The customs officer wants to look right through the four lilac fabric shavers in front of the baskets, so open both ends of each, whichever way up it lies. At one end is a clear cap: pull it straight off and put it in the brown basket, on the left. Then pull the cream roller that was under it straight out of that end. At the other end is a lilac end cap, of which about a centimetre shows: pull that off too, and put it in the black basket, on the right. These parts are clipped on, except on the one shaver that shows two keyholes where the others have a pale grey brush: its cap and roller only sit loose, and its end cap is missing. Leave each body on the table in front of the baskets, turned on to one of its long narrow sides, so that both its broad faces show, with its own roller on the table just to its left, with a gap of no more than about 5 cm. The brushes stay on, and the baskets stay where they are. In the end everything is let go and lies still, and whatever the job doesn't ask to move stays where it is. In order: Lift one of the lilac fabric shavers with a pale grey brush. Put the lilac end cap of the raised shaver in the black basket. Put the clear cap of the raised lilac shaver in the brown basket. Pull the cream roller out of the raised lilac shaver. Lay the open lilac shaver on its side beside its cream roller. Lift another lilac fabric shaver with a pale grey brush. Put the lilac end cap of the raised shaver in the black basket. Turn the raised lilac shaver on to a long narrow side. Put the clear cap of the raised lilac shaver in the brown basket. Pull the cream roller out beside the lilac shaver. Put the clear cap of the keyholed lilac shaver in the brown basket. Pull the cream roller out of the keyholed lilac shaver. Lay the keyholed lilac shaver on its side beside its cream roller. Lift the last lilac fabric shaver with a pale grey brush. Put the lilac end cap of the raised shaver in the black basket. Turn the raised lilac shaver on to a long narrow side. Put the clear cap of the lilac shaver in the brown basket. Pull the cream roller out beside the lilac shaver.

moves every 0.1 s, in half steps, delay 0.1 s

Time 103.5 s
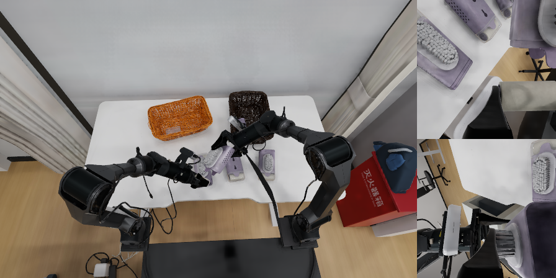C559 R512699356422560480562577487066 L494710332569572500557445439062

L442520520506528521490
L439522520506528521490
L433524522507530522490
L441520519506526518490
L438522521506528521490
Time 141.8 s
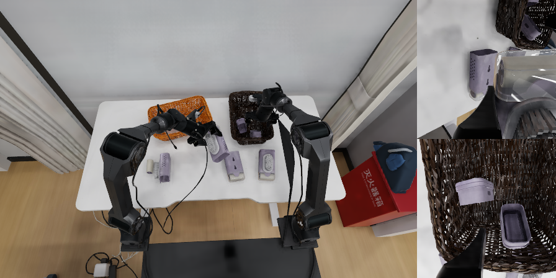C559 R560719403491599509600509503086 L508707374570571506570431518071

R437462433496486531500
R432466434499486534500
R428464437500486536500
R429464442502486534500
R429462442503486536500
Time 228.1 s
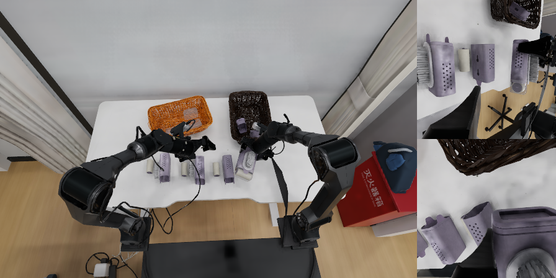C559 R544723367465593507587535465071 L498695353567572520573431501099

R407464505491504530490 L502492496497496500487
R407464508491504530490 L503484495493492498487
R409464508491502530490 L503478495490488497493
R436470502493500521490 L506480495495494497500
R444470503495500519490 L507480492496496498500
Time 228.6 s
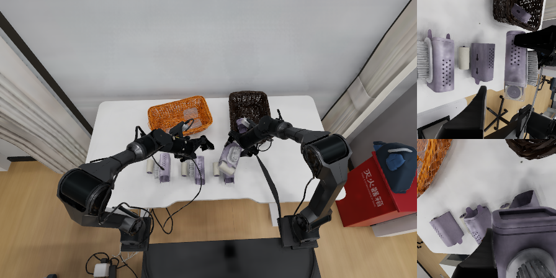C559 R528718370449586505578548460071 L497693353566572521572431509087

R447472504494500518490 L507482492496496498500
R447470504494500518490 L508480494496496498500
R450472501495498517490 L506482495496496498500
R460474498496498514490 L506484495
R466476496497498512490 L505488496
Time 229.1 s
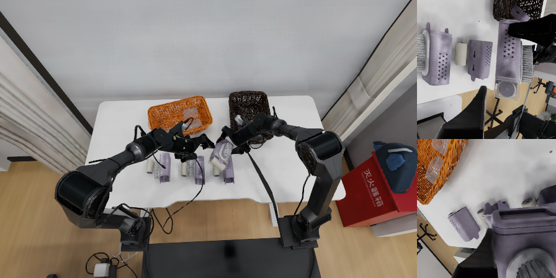C559 R520717372442582503573553457071 L498691352566572521571431515087

R469476496497498512490 L505490496
R471476495499496511490 L505492496
R472476497497496510490 L506492498
R471476495497496510490 L506492498
R473476495497498510490 L504494499
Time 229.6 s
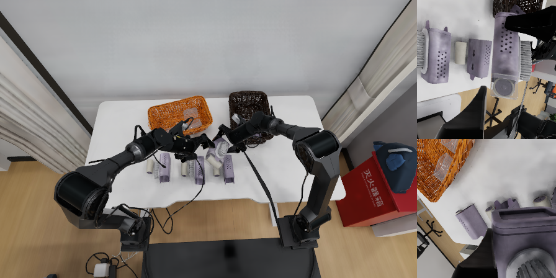C559 R516716373439579503571556456071 L498691352566572520571431515087

R479478493497498510490
R484480492498498507490
R487482493499496506490
R488482491499496506490
R488482491498496504490
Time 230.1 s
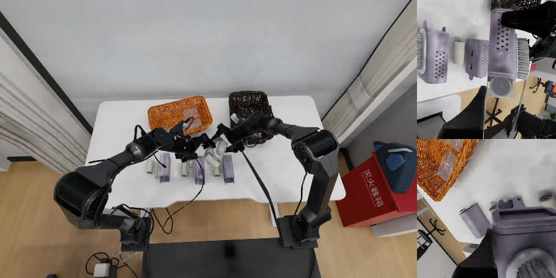C559 R515715373438578503569557455071 L499690352566572520571431514087

R488480491498496504490
R491482492
R495488494
R499490498
R500494500
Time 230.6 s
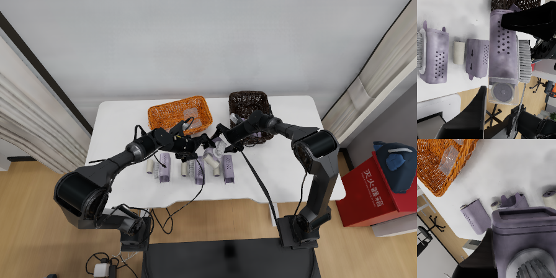C559 R513714372437577501569557456071 L499690352566572520571431514087

R500496500
hold
hold
hold
hold
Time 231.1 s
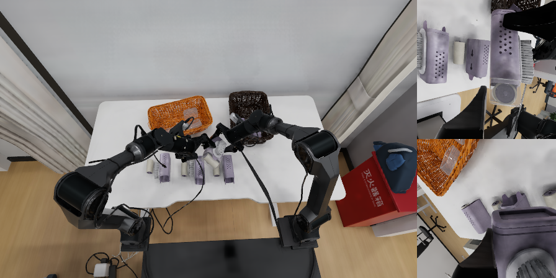C559 R513713372436577501569557456071 L499690352566572520571431514087

L512518506501500494500
L523536510501500492500
L522538508501500494500
L521542511
L520540512
L520540512
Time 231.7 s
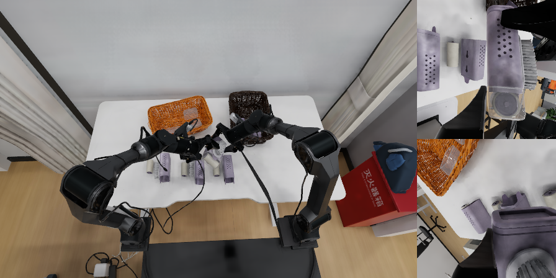C559 R513713372436577501569557456071 L504695353570569520568428511087

L515534509
L512528509
L509524508
L509524508
L510522510
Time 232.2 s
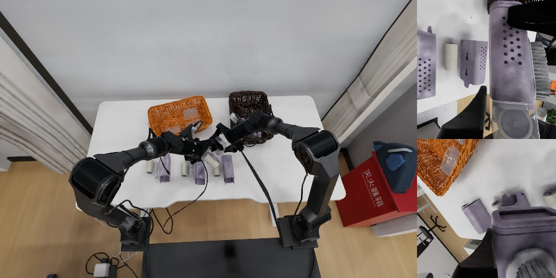C559 R513713372436577501569557456071 L507699354569569520569428512087

L510522510
L511520511
L506516511
L502510509
L501508507500496500460
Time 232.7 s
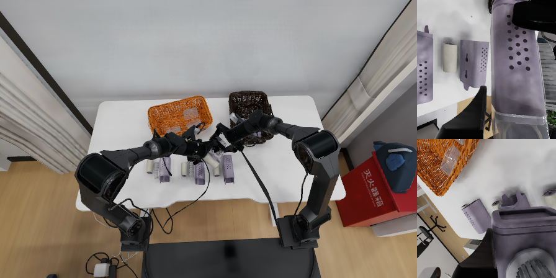C559 R513713372436577501569557456071 L509701354569569520569428512087

L499508506500496500460
L499508506500498500460
R496502498 L501504507500498500460
R496502498 L499502506500498500460
R495502497 L499502506499498498460
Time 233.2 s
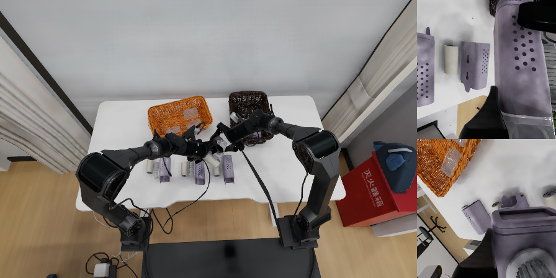C559 R514713373437577502569558456071 L509702355569570520569428512065

R496502498 L499502506
R496502495
R496500495
R495500494
R496500495
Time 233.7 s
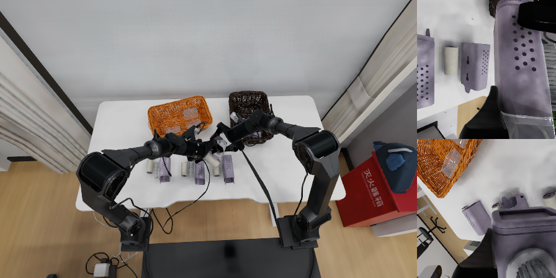C559 R514713373437577502569558456071 L509702355569569520569428512065

R496500495
R496500495
R496498495
R496498495
R496498495
R498498497
R498498497
R498498497
R498498497
R498498497
R498498497
R498498497498500501530
R498498497498500501530
R499500498500500500524
R518506519506506498505 L498502494
R524508527508508497500 L498502494502504503490
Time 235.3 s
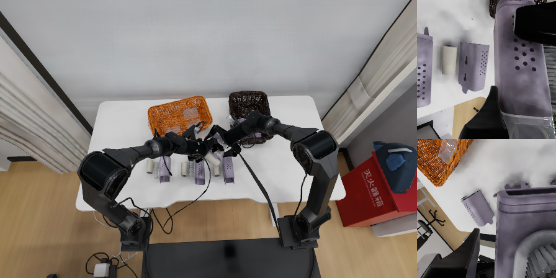C559 R510712369435576497569557457099 L509702356570569521567428515065

R523508525508508497500 L496502495
R516508518505506496500 L496502495
R526488507 L494504479501510512490
R537466499 L491506463501516517490
R549450497497504490475 L487508444498524527490
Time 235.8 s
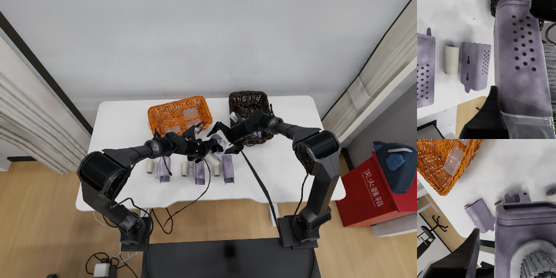C559 R514710373435576503568559456099 L508703354567572518571431512065

R553444493492508481475 L486508434498530532490
R541460493488516471487 L482506432499534537490
R526474500487522464500 L476508437501534540490
R517488502487524461500 L469508448504530540490
R509492498489522463500 L464508457507528541490
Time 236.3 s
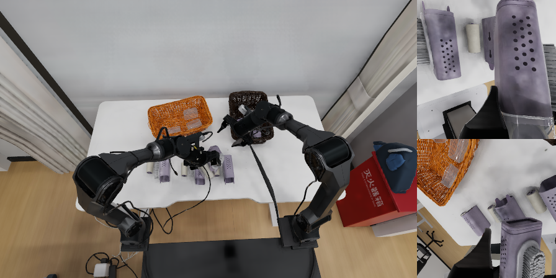C559 R522701374451587506571544445075 L504705342549587504587451494065

R507496499490518467500 L461508470512526541490
R507500499491514472500 L461508480517526540490
R506506498492508481500 L461510493523524538490
R505508496496504488500 L463510501526524536490
R502508496497500492500 L467508513529522533490
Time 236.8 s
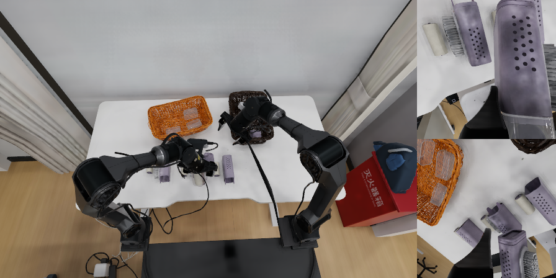C559 R523699374464593506571531437075 L496707337527596506594476474065

R499508496 L471510518533522532490
R499506496 L480510526535522528490
R499506496 L485514530538522526490
R500504497 L495516532540522522490
L506516536542524518490
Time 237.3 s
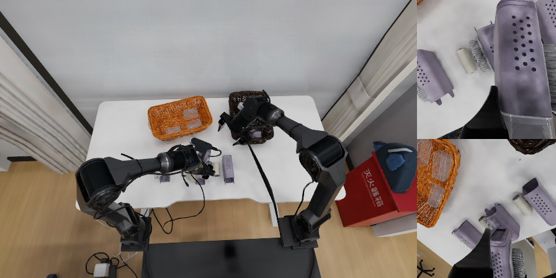C559 R524700374466594505572529437075 L491708343508595529589506455065

L521512537543526512490
L532510534541526506490
L527508522530520502490
L528506516524516499490
L526504510520514500490
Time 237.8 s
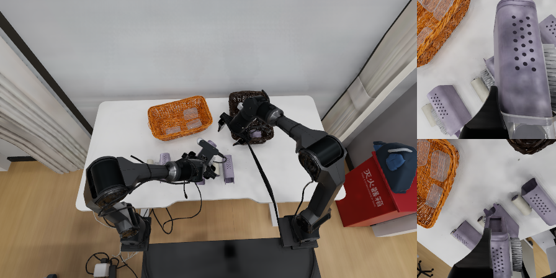C559 R524700374467594505572529437075 L495710349509586550581523446065

L526506507519514498490
L523506507517514499490
L517506505512510499490
L515504503510510500490
L517504502510510500490
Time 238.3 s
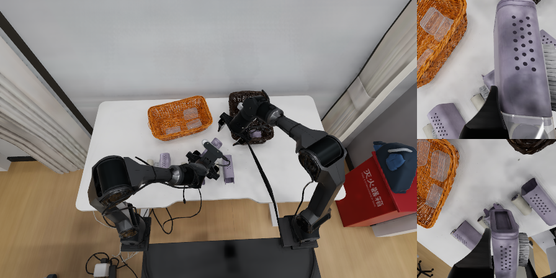C559 R524700374467594505572529437075 L499710351515581557577527443065

L518506504513510500490
L514506502511508501490
L510506500507506499490
L505506496
L502506496
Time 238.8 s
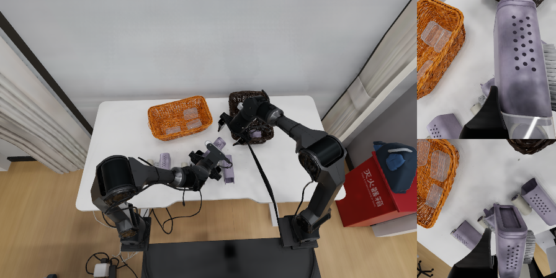C559 R524700374467594505572529437075 L502710352518577562575530441065

L502506496
L502506496
L500504497
hold
hold
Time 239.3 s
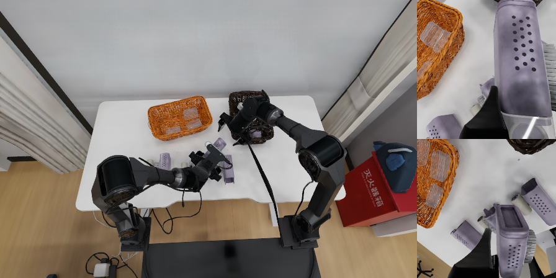C559 R524700374467594505572529437075 L502711352518576562574530440065

hold
hold
R492522503502502503500
R488542507504504505500
R489540506504504505500
R487542506
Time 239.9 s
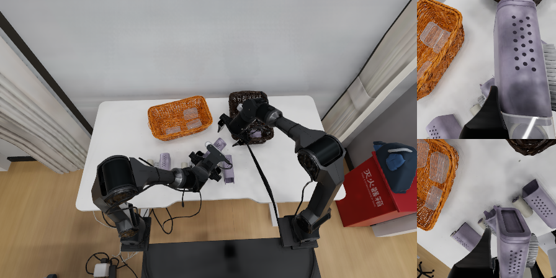C559 R523703374467594506571529436075 L502711352519576562574530440065

R485538504
R484536502
R486530501
R487526500
R490522500
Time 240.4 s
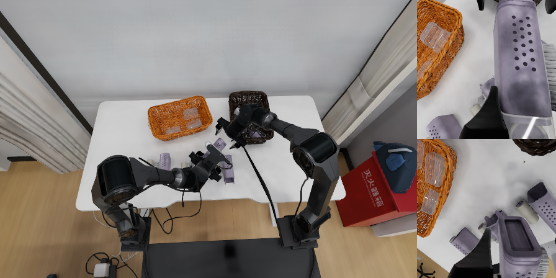C559 R521710375466594507571530436075 L502711352519576562574530440065

R492522499
R492522499
R490522500
R492520499
R493514498
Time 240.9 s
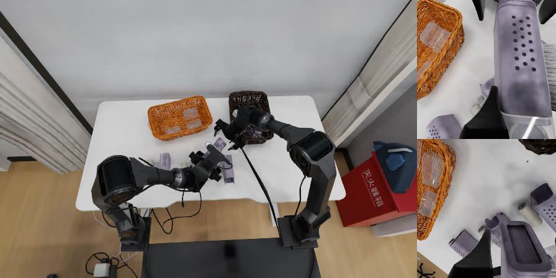C559 R520714375466594507571530436075 L502711352519576562574530440065

R495508497
R496506498
R498506497
R498504497
R498504497
R499504498
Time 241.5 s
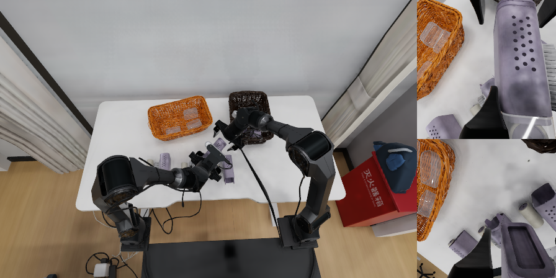C559 R519715375466594507571530436075 L502711352519576562574530440065

hold
hold
hold
hold
R500498500500500500460
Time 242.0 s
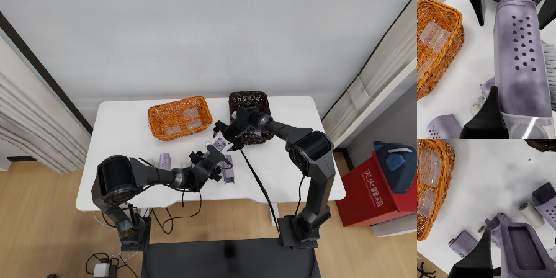C559 R519715375465594507571531436075 L502711352519576562574530440065

R500498500500500500460
R500498500500500500460
R500500500498500501460
R500500500498500501460
R500500500500500500460
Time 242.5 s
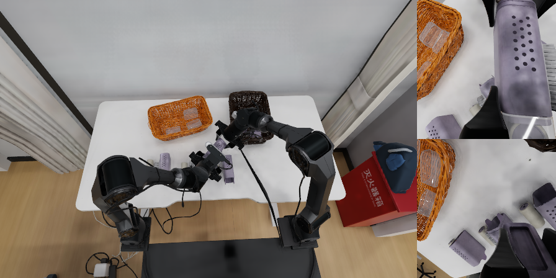C559 R519715375465593507571531436043 L502711352519577562574530440065

R514500517
R525500531
R529500536
R535500544
R538500549
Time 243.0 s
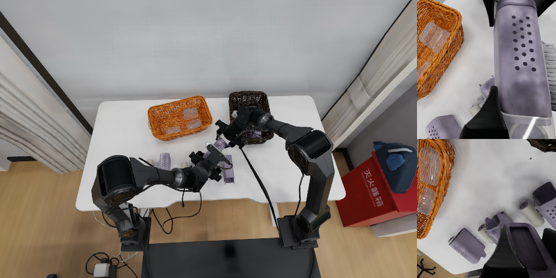C559 R519715376464593504571531437043 L502711352519576562574530440065

R541502552506504498490
R543502555506506498490 L496502498
R536502546506504498490
R519498528
R515498522
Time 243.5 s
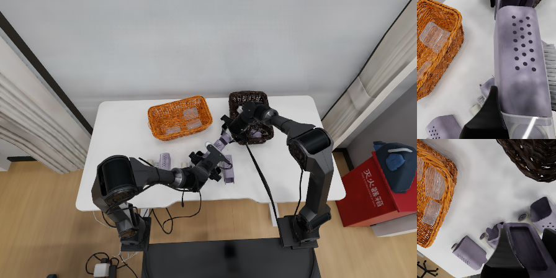C559 R525716382463593505570531436043 L502711352519576562574530440065

R515498522
R516498523
R512498516
R509498511
R508498507
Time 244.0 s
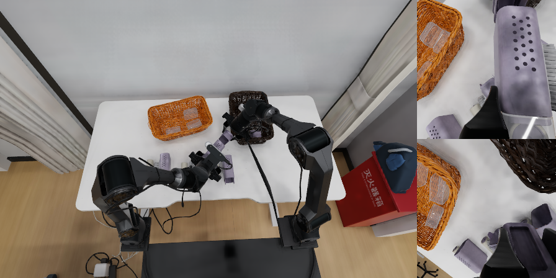C559 R526716385463593507570532436043 L502711352519576562574530440065

R507498505
R508498507
R508498507
R505498506
R502500503
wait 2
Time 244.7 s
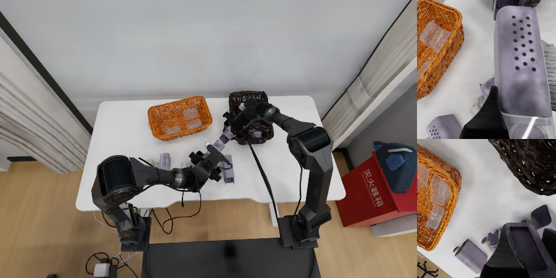C559 R527715386463593507570532436043 L502711352519576562574530440065

hold
hold
R509490521508494494490
R516482543515488490490
R525474564522482485490
R531472575525480483490
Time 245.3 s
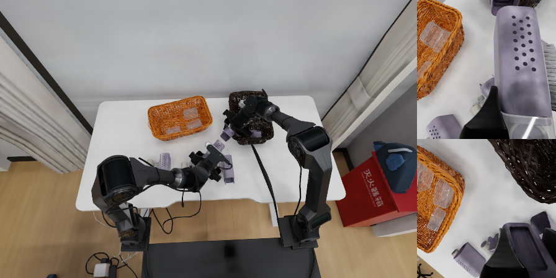C559 R528714390466594510574533441043 L502711352519576562574530440065

R530476563522482485490
R531478565523480484490
R530480570523478484490
R527484563522480485490
R528486567523480484490
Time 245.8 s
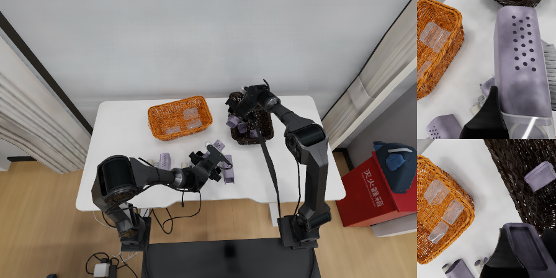C559 R535708407475594522586532460043 L502711352519576562574530440065

R529488572525478483490
R525490564523480487490
R528496567524480486490
R529498576528478483490
R523498571527480486490
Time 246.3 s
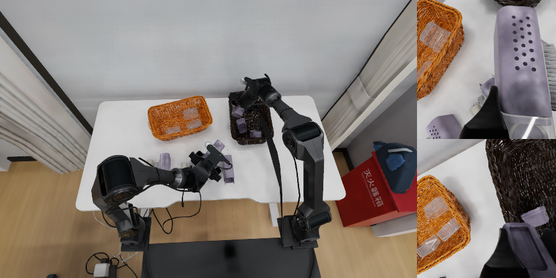C559 R540708418480593531593528475043 L502711352519576562574530440065

R525500574527480486490
R526502581530478486490
R523500574529480488490
R523512574529480488490
R523524574527480486490
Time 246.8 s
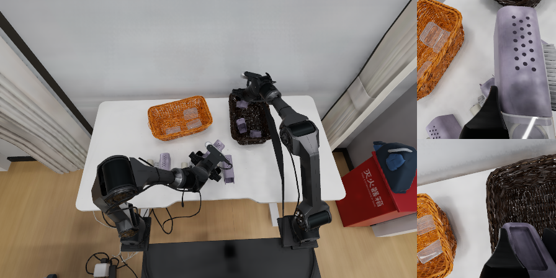C559 R545710433483589543597521494043 L502711352519576562574530440065

R517520560523484490490
R511536543518490494490
R505552529515494496490
R500568520512496499490
R500584510507498499490
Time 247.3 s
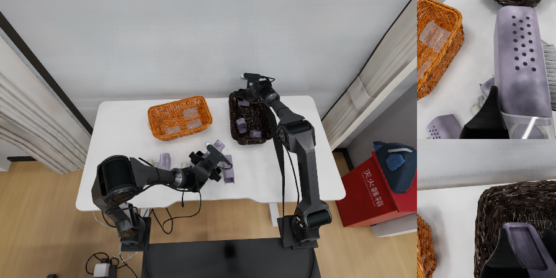C559 R548720442484585551599516505043 L502711352519576562574530440065

R501578507
R499568506
R498536507
R498512507
R498498507504500502521
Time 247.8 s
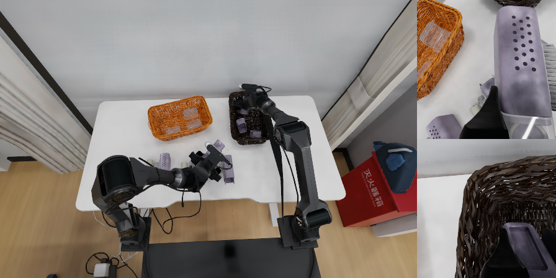C559 R549734441485585551599515505043 L502711352519576562574530440065

R498494507504500502521
R498494507504500502516
R499494506
R498496504
hold
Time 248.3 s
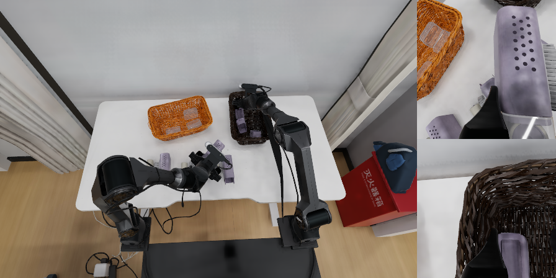C559 R548733442484584552599515506062 L502711352519576562574530440065

hold
R499470498
R500442500
R504422482497502502525
R507412467494506505525
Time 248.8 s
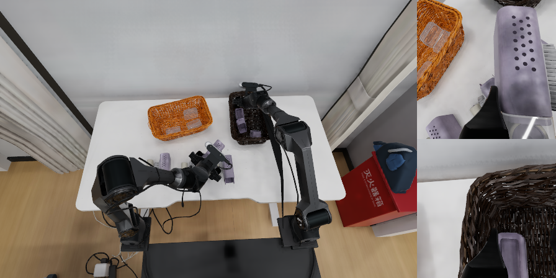C559 R549729442484584552599515506068 L502711352519576562574530440065

R509416457489508506512
R512446434483512508500
R514470418479516509500
R514484408476518511500
R510492429481514508500
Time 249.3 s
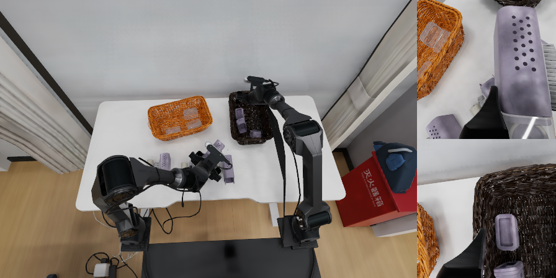C559 R551715430484587547598520497086 L502711352519576562574530440065

R504488428482514509500
R501486420480516510500
R497484408477518510500
R494486428482514509500
R486488427482514509500
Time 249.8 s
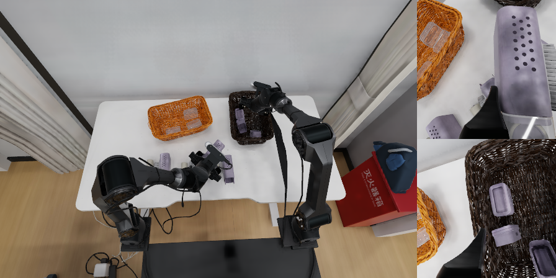C559 R553711416483590539595525484086 L502711352519576562574530440065

R477488419479514509500
R470486407477516510500
R475488426481512508500
R471490428481512508500
R465490423481512508500
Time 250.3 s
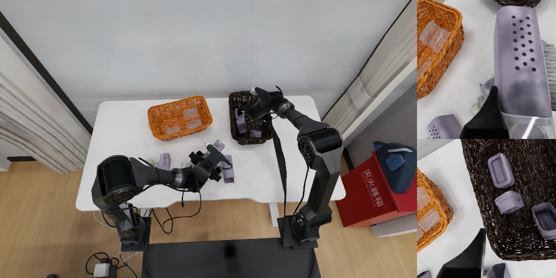C559 R549708404481593533592528474086 L502711352519576562574530440065

R459488413479514509500
R464490429482510506500
R461490431482510506500
R455490426482512506500
R450490417481514508500
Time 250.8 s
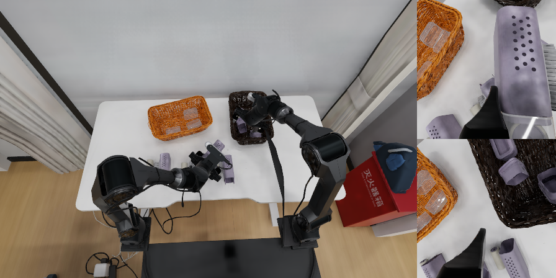C559 R542705391479594526589530464086 L502711352519576562574530440065

R460494433482510506500
R459494435482510506500
R453492430481510505500
R445490421481512505500
R458492434484510505500
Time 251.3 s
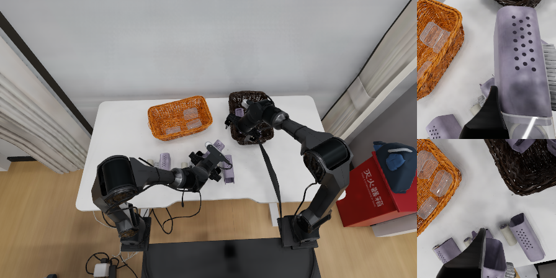C559 R531703378475595519583531454086 L502711352519576562574530440065

R463494440485510504500
R464496444484508502500
R464496444484508502500
R468496449486508501500
R475494459488506501500
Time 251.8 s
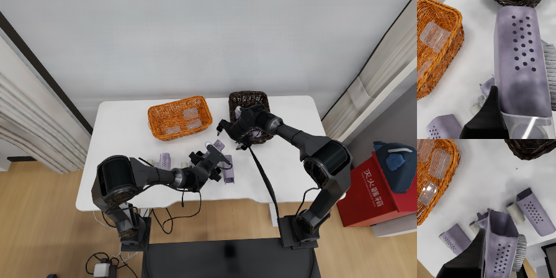C559 R524702370473595514580530448086 L502711352519576562574530440065

R480494465491504502500
R485494471493504501500
R486496473493504501500
R487496474493504501500
R487498474492502499500
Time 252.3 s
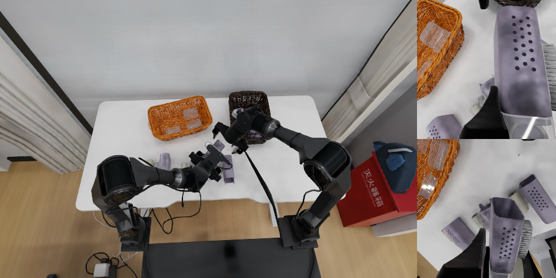C559 R520700365472595512577530444086 L502711352519576562574530440065

R487496474492502499500
R489496476494502499500
R491496482
R496498485
R500498487
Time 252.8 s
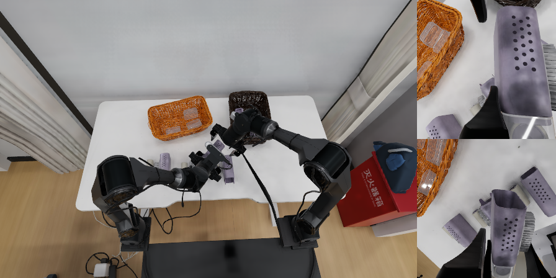C559 R518700363471595511576530443086 L502711352519576562574530440065

R501498489
R500500490
R500500490
R503500490
R502500493
R502500496
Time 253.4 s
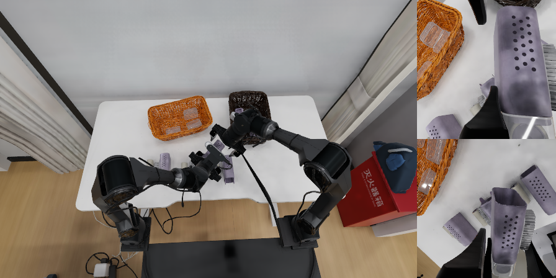C559 R518700362471595511576530442086 L502711352519576562574530440065

hold
hold
hold
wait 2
R490524503501500504500
R482544504502502509500
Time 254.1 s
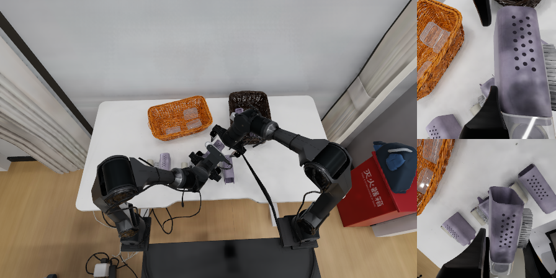C559 R518700362472595510576529442086 L502711352519576562574530440065

R484544505502502509500
R482548506502502506500
R482544509
R482544509
R487536506
